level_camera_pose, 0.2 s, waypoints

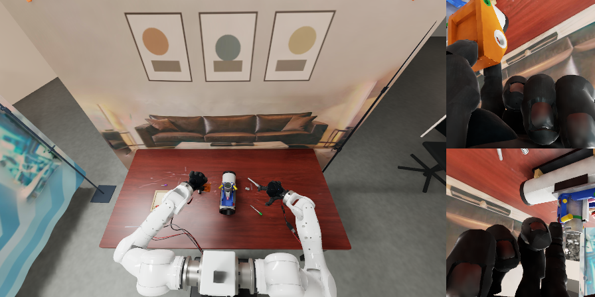R 234 1036 473, -41 91 -13, 30 0 -95, 73, tips -77 -109 163, -51 -199 171, -30 -151 102, -14 -149 95, -2 -130 70. L -121 949 509, 40 91 10, 15 -17 97, 14, tips -18 142 198, -6 156 185, -1 133 118, 2 131 100, 14 126 83. Camera 1282, -1 77 63, 100 2 0
R558759368459591487530500405073t500500500i500500500m500500500r500500500l500500500 L470737377540591510515483597014t500500500i500500500m500500500r500500500l500500500

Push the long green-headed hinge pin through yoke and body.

R558759368460591487530500405074 L477740377541591510515482597007
